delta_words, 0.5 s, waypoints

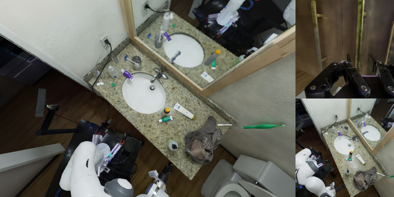R 198 1081 -300, 59 47 66, 32 -88 34, 42. Camera 1001, 0 97 23, 100 0 0

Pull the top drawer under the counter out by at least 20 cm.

R right 7 down 5 away 7 tipaway 0 open 1
